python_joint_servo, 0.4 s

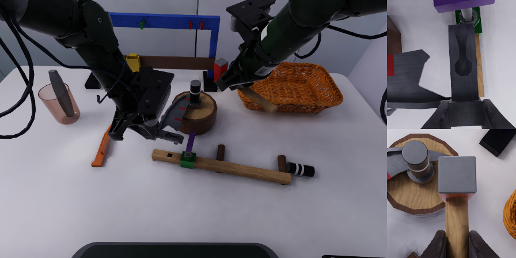R joints 29 93 -58 -2 29 -10, 350 -117 172, 44 23 -87, 62 -78 11, 16. L joints -28 107 -65 -23 47 89, 277 62 94, -6 -33 -94, -97 24 -2, 24. Camera -19 -18 439, 65 -3 -76, 0 -100 3
right.servo_j([0.507, 1.622, -1.015, -0.034, 0.510, -0.178])
right.gripper.move(0.016)
left.servo_j([-0.493, 1.867, -1.136, -0.408, 0.822, 1.557])
left.gripper.move(0.024)

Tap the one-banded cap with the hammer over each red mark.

right.servo_j([0.393, 1.535, -0.750, -0.275, 0.289, 0.002])
right.gripper.move(0.000)
left.gripper.move(0.000)
